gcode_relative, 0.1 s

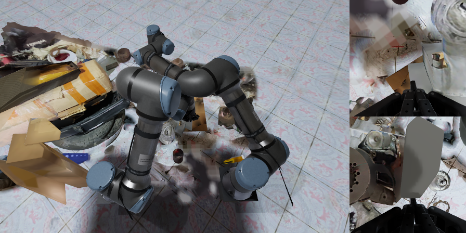R 729 119 280, -8 1 -100, 16 99 0, 0. L 438 -102 129, -2 -14 -99, 54 83 -13, 0. Camera -175 -6 1206, 51 1 -86, -1 -100 -2

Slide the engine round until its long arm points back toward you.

T1 G91 G1 X-1.0 Y2.4 Z-0.4 A0.1 B0.2 C0.7 S0.4
T2 G91 G1 X1.7 Y-1.2 Z0.5 A0.0 B0.1 C0.6 S0.0
